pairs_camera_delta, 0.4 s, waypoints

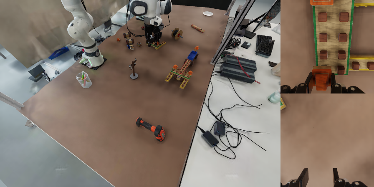R 72 -427 999, 2 57 82, 32 78 -54, 45. L 177 -520 1197, 17 67 73, 68 -61 40, 31. Camera 765, -2 -56 -83

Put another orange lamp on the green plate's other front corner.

R: position x=+0 y=+0 z=+1 rotation rx=+0.0 ry=+0.0 rz=+0.0 | L: position x=+0 y=+1 z=+6 rotation rx=+0.3 ry=+0.0 rz=-0.1 grip=-31
